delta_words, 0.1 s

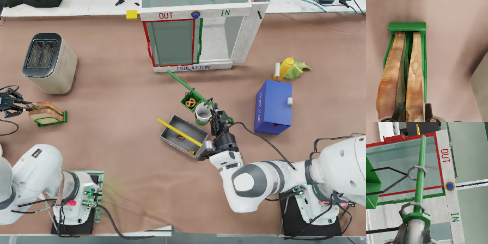R 105 727 308, -20 5 98, 17 -98 8, 18. L -705 893 393, 57 81 12, -20 -1 98, 22. Camera 1037, -1 94 33, 100 1 0

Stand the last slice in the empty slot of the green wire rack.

R right 0 close 18 L left 20 up 55 near 10 cw 2 tipleft 1 open 1
